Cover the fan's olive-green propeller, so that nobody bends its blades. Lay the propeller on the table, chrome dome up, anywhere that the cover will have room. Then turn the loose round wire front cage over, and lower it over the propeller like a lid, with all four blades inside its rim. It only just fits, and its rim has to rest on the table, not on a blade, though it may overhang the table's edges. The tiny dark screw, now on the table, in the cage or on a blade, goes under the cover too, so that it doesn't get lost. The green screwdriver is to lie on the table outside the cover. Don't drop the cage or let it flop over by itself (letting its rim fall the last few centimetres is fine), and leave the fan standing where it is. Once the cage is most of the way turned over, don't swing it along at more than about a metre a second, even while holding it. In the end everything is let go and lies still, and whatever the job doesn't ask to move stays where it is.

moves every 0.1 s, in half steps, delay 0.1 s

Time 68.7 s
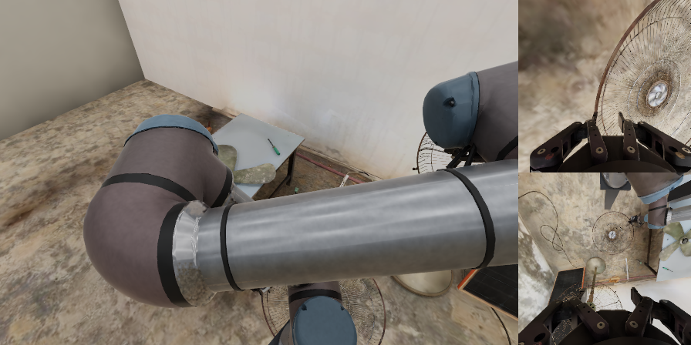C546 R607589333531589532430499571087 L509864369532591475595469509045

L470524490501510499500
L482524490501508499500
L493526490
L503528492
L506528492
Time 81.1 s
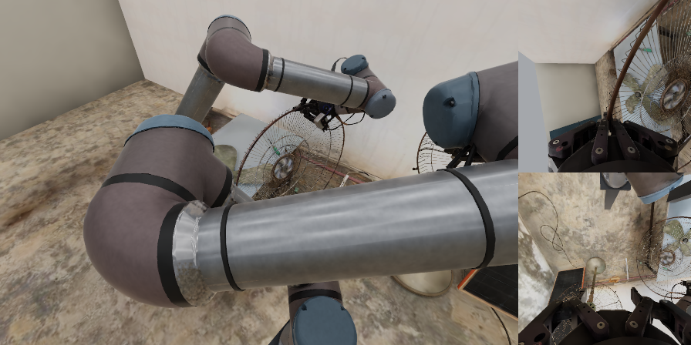C546 R607589333531589532430499571087 L536635472425543551527589465004

L490358586500514500496
L488348593500514500496
L490380575500512500496
L490378578500512500496
L488374582500512500496
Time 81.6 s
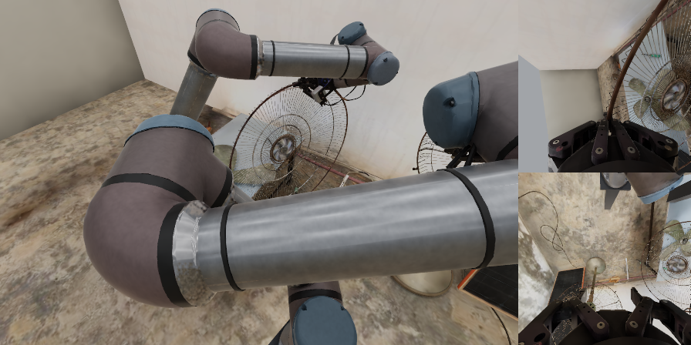C546 R607589333531589532430499571087 L534613485429543556525589463004

L487362592500514500496
L487352600500514500496
L488384579500512500496
L488382582500512500496
L490378586500512500496
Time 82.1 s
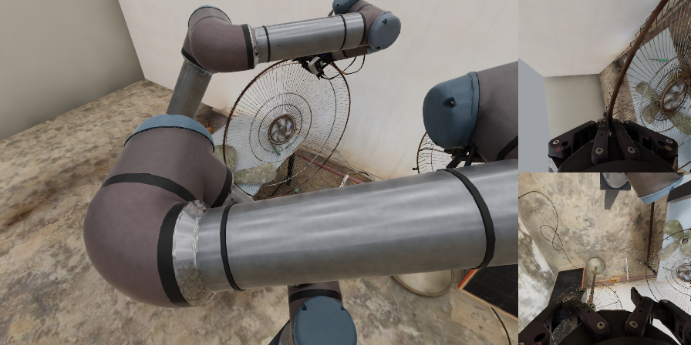C546 R607589333531589532430499571087 L533595496432543560522589461004

L491382585501512499496
L491388582501510499496
L493400578500510500496
L493408572500508500496
L493412572500508500496
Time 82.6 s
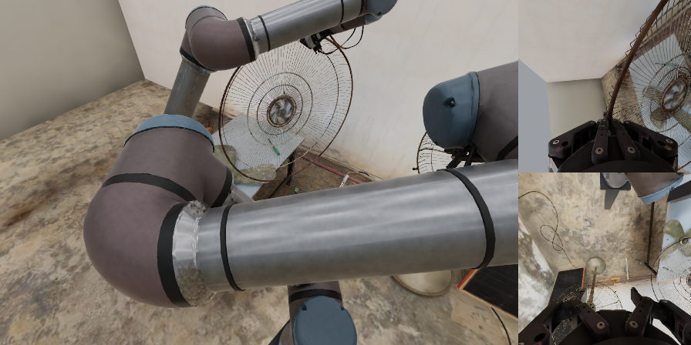C546 R607589333531589532430499571087 L531576510436543564520589460004

L494414571501508501496
L497436554501506501496
L497456537
L499476521
L500490511
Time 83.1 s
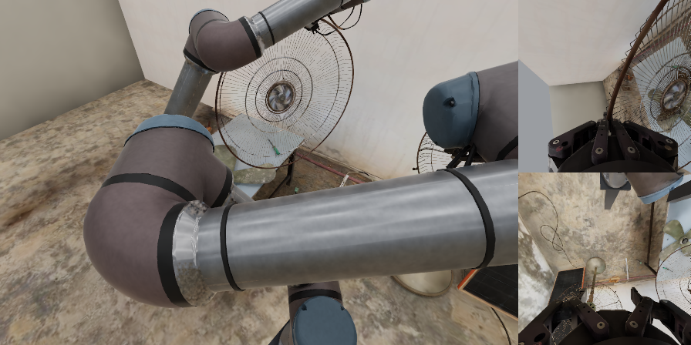C546 R607589333531589532430499571087 L530565518439543566519590460004

L503498506
L504500504
L503502503
L503502503
L503502503
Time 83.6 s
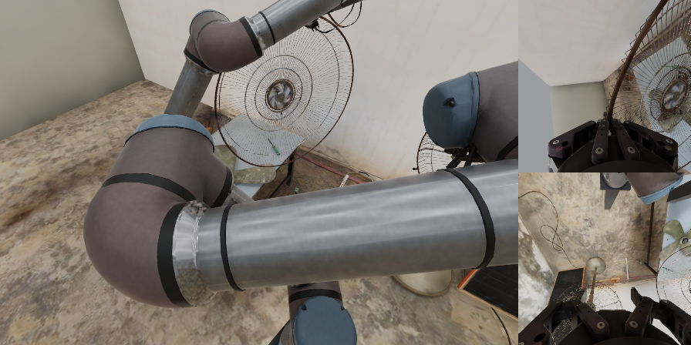C546 R607589333531589532430499571087 L530564519439543566519590460004

L503502503
L494506511
L466514540500494500496
L421528579499486499496
L360540626499474499496
L292556665499464499496
L320548640499470499496
L263560656499464499496
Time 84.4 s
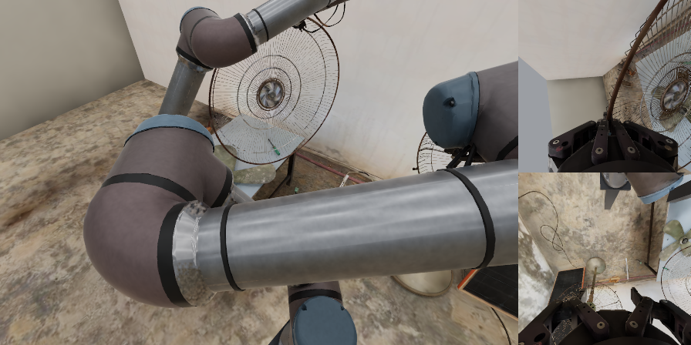C546 R607589333531589532430499571087 L515569533433543560522589461004

L319546613499472499496
L251560630500464500496
L303546594500472500496
L223562607501462499496
L279548579501470499496
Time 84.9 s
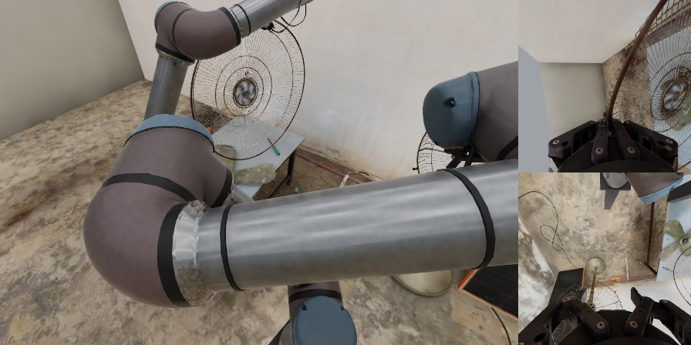C546 R607589333531589532430499571087 L486576551425544549529589464004

L197566581501460499496
L261550557500468500496
L182566549500460500496
L251552531500468500496
L176566512501460501496
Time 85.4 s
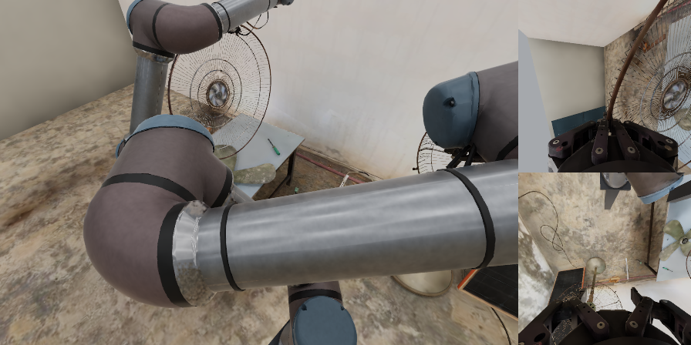C546 R607589333531589532430499571087 L443585563416544532536589471004

L248550502501468501496
L183564477501460501496
L255548475501470501496
L202558447501462501496
L274544454501472501496
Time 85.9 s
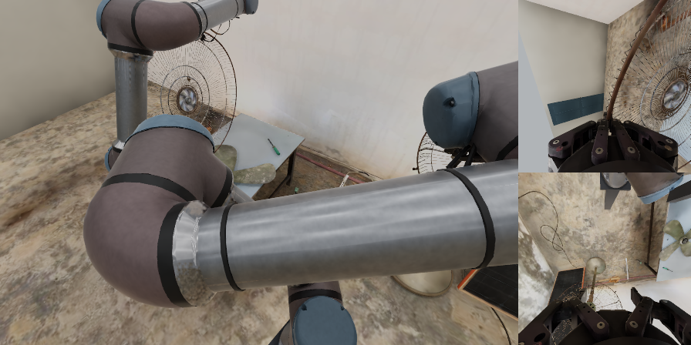C546 R607589333531589532430499571087 L400594563412544516540589478004

L233552424501466501496
L299540437500474500496
L273546413501470501496
L270546396501470501496
L319536415501476501496
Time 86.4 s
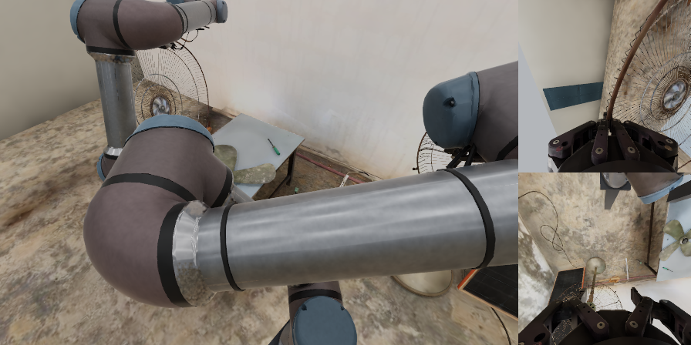C546 R607589333531589532430499571087 L364601553410544502543589485004

L332534413501478501496
L376526432501482501496
L415518452501488501496
L446510469500492500496
L472504483
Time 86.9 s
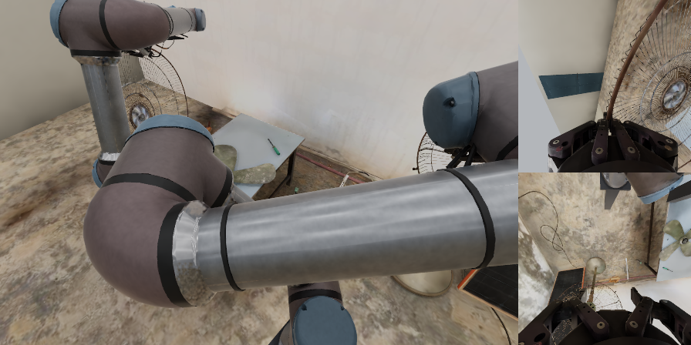C546 R607589333531589532430499571087 L342606542410543492544589490004

L486502491
L494500497
hold
hold
hold
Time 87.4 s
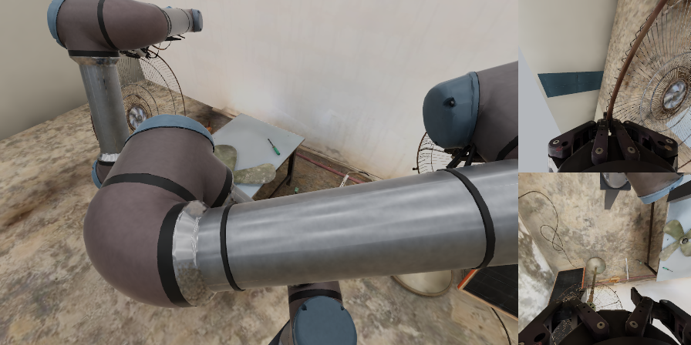C546 R607589333531589532430499571087 L338607540410543491544589490004

L499502501
L499504501
L497506503
L497508503
L499510501
L499510501
L499512501
L499512501
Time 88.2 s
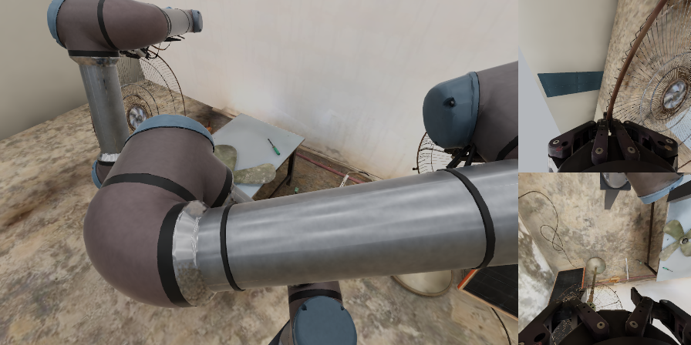C546 R607589333531589532430499571087 L338607540410543491544589491004

L497512503
L497512503
L497512503
L497512503
L499512501
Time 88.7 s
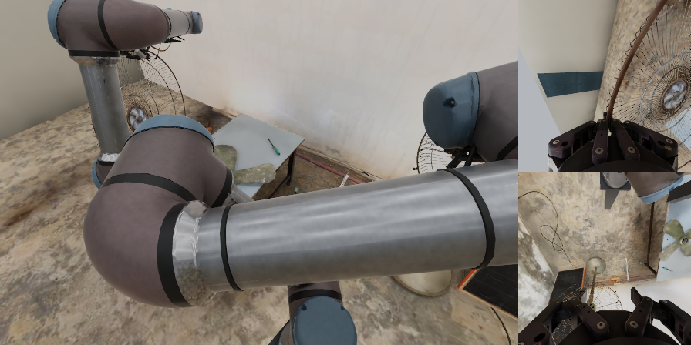C546 R607589333531589532430499571087 L338608540410543491544589491004

L499512501
L499512501
L499512501
L497512503
L497512503
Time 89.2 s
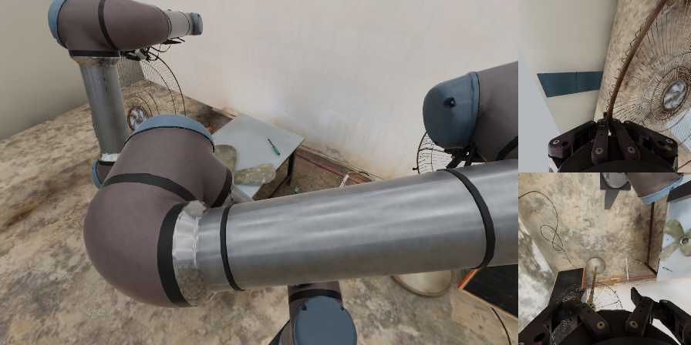C546 R607589333531589532430499571087 L338610540410543491544589491004

L496512501
L496512501
L497512500
L499512501
L499512501
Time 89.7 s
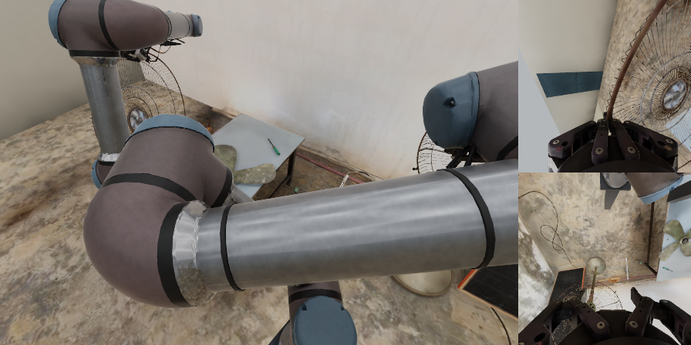C546 R607589333531589532430499571087 L337611540410543491544589491004

L497512503
L497512503
L497512503
L497510503
L499510501
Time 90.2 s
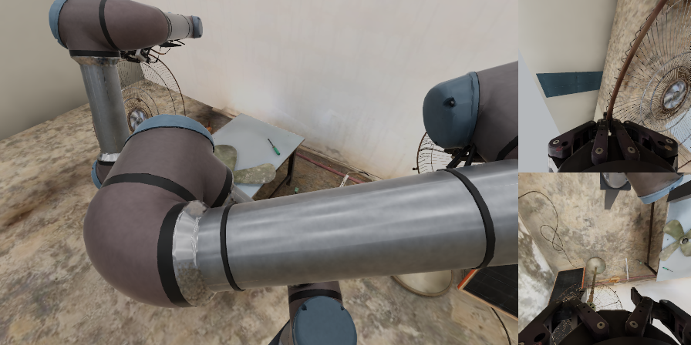C546 R607589333531589532430499571087 L337612540410543491544589491004

L499510501
L499512501
L497512503
L497512503
L497512503
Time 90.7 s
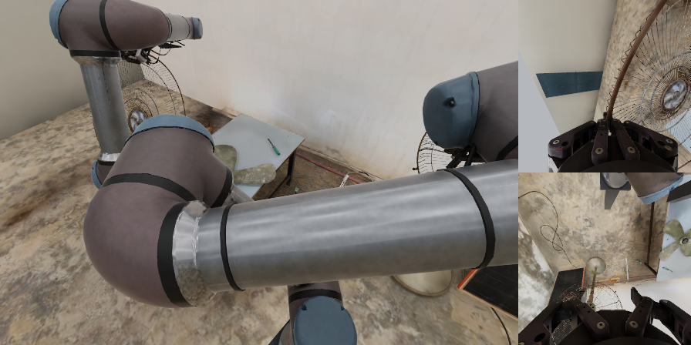C546 R607589333531589532430499571087 L337613540410543491544589491004

L497512503
L499512501
L499512501
L499512501
L499510501
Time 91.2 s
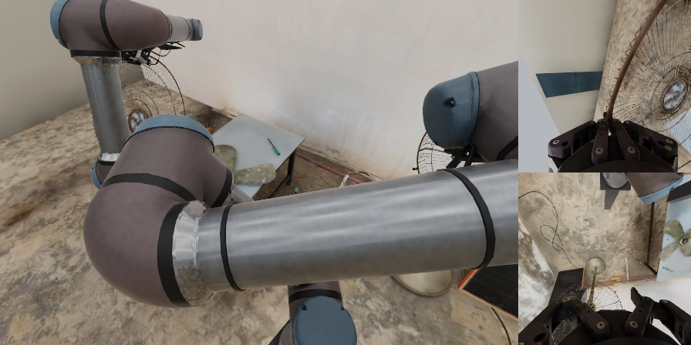C546 R607589333531589532430499571087 L337615541410543491544589491004

L499510501
L499512501
L499512501
L499512501
L499512501
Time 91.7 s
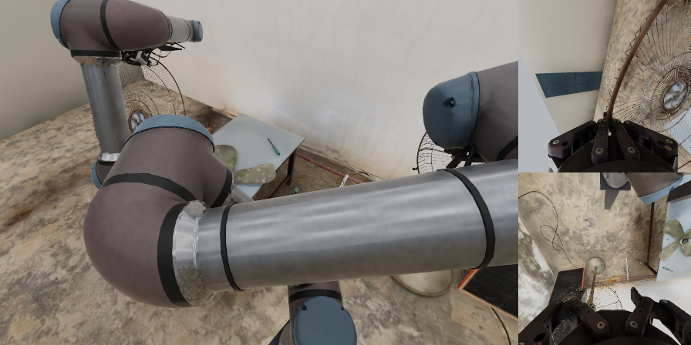C546 R607589333531589532430499571087 L337616541410543491544589491004

L499512501
L499512501
L499512501
L499512501
L500512500
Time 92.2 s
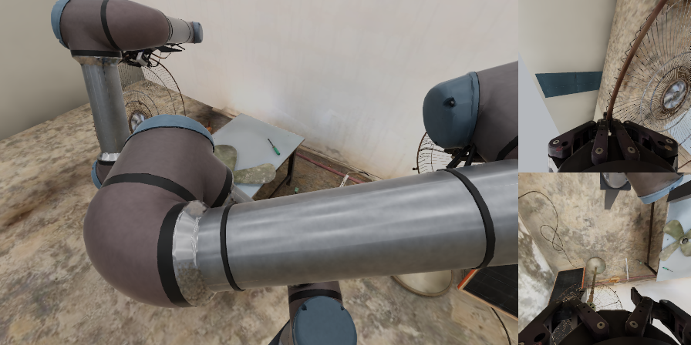C546 R607589333531589532430499571087 L336617541410543491544589491004

L500512500
L500512500
L499510501
L499510501
L499510501
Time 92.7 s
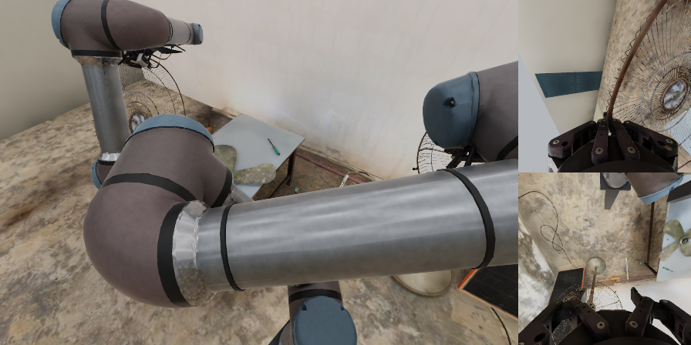C546 R607589333531589532430499571087 L336618540410543491544589491004

L499510501
L500510500
L500512500
L500512500
L500510500
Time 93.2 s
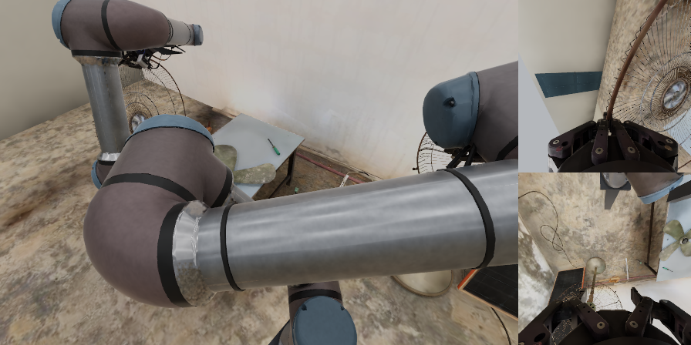C546 R607589333531589532430499571087 L336619541410543491544589491004

L500512500
L500514500
L500516500
L500518500
L501520499
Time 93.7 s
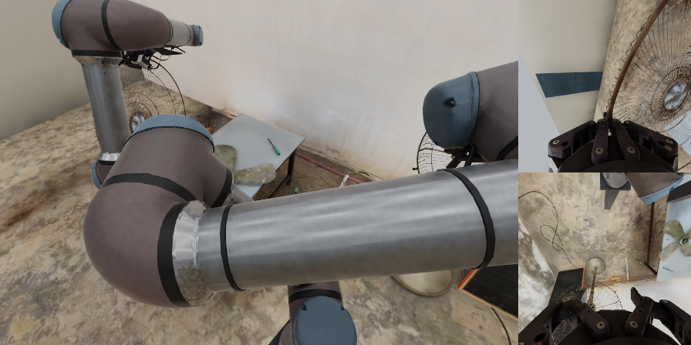C546 R607589333531589532430499571087 L336619541410543491544590491004

L500500500500500500496
hold
L500498500
L500496500
hold
L510496499500500503496
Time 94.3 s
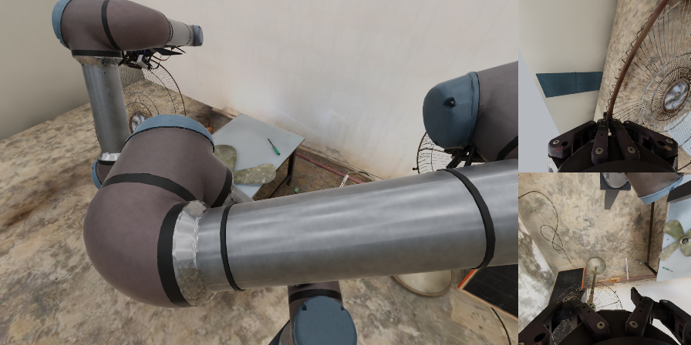C546 R607589333531589532430499571087 L336619541410543491544590491004

L521494496
L533494493503500506496
L544492493503500508496
L547494490503500508496
L550494490503500508496
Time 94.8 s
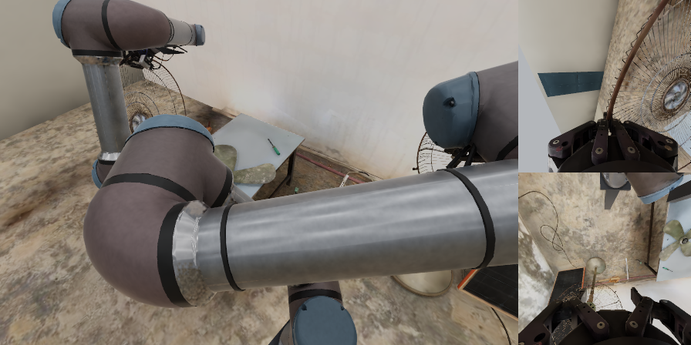C546 R607589333531589532430499571087 L339618540409541491542590492004

L548494489503502508496
L548494489503502508496
L548496489503502508496
L550496490501500510496
L550496490501500510496
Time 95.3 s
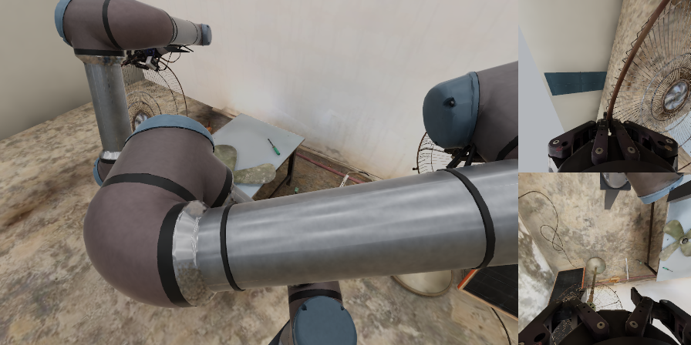C546 R607589333531589532430499571087 L346617538408537492538592493004

L550496490500500508496
L550496490500500508496
L548496489501500507496
L548496489501500507496
L548498489503500508496
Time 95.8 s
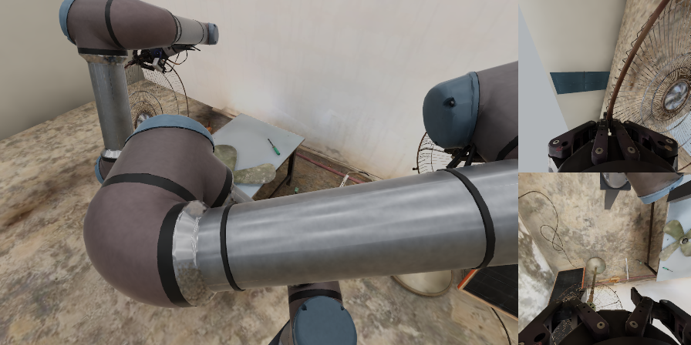C546 R607589333531589532430499571087 L353616537406533492534594494004

L551498489503500508496
L551498489503500508496
L551498489503502508496
L551498489501502507496
L550498490501502507496
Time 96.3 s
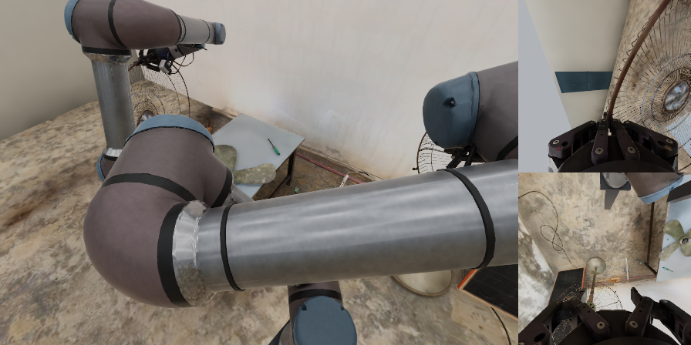C546 R607589333531589532430499571087 L360616535405529492530595495004

L550500490500500508496
L550500490501500510496
L550500490501500510496
L550502490501500510496
L550502490503500508496
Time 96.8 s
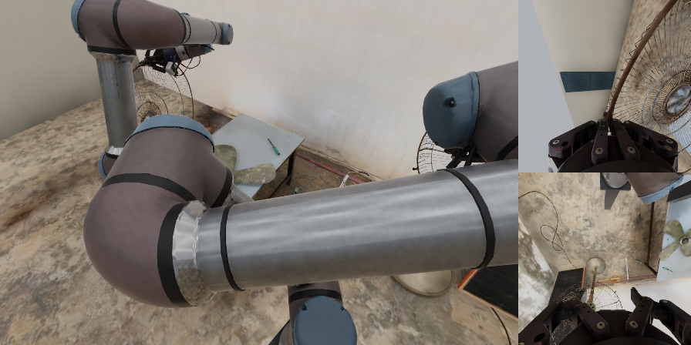C546 R607589333531589532430499571087 L367615533403525493525597496004

L550502490501500507496
L550504490501500507496
L550504490501500507496
L550506490500500508496
L550506490501500510496
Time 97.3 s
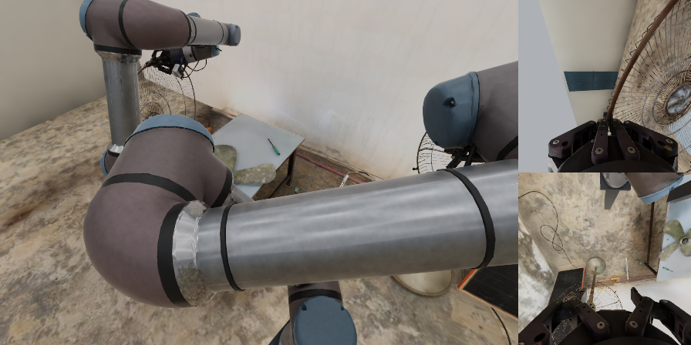C546 R607589333531589532430499571087 L374615531403521493522598497004

L550506490501500510496
L551506489501502510496
L551506489503502508496
L550506490501502507496
L550506490501500507496
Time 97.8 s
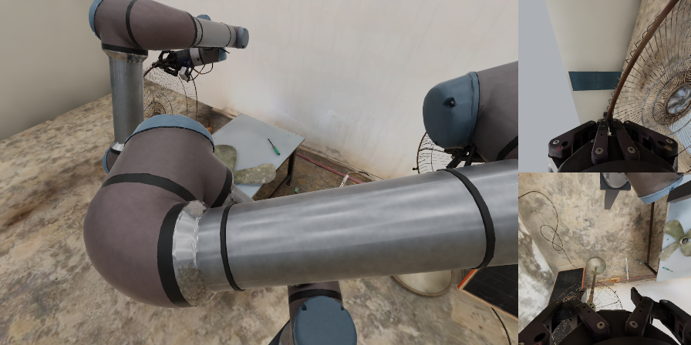C546 R607589333531589532430499571087 L382616530402517493517599498004

L550508490500500508496
L551508489500500508496
L551508489501500510496
L550510487501500510496
L548510489501500510496
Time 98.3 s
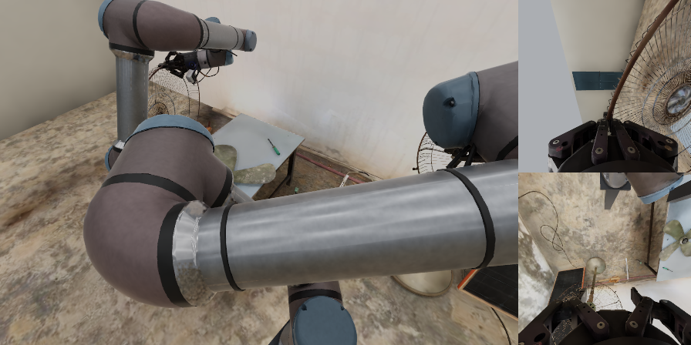C546 R607589333531589532430499571087 L389617528401513494513599499004

L545510489500500508496
L537510492500500506496
L534510492500500506496
L531510492
L531510492500500506496
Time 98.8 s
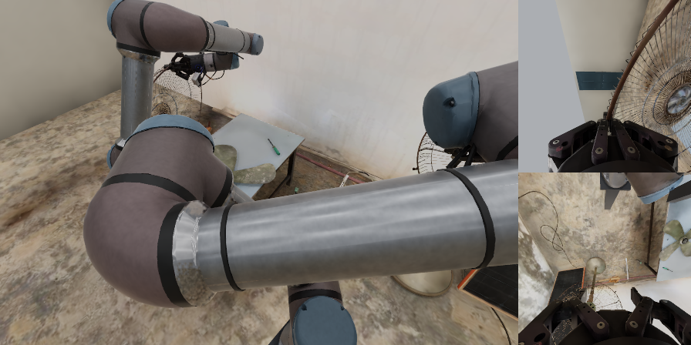C546 R607589333531589532430499571087 L395617527401509494509600500004

L530510493
L528512494
L525512494500500506496
L524512493
L521510493
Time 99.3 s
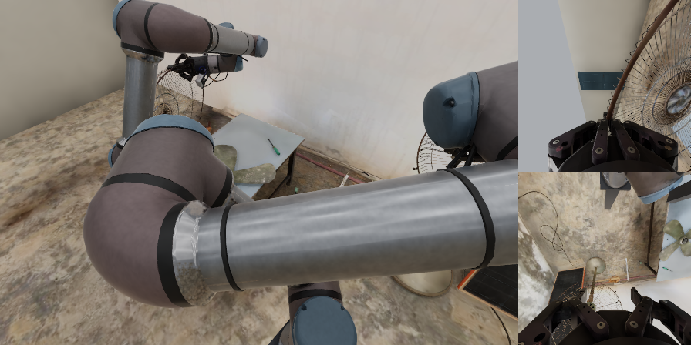C546 R607589333531589532430499571087 L399618526400507494507600501004

L520510494
L517510494500498503496
L516510496
L516510496
L514510497500500503496
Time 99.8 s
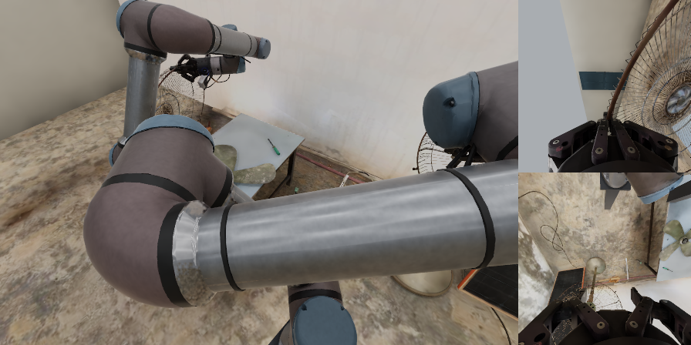C546 R607589333531589532430499571087 L401618525400506494506600501004

L513510496
L511510497
L511510497
L510510496500500503496
L510510496
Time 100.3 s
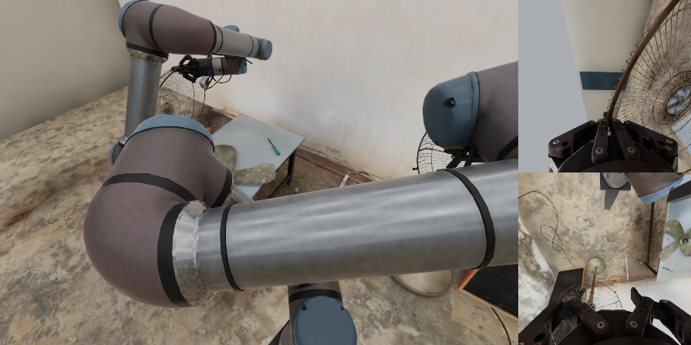C546 R607589333531589532430499571087 L403618525400505494505600501004

L508510497
L508510497
L508510497
L510510499500498503496
L511510497
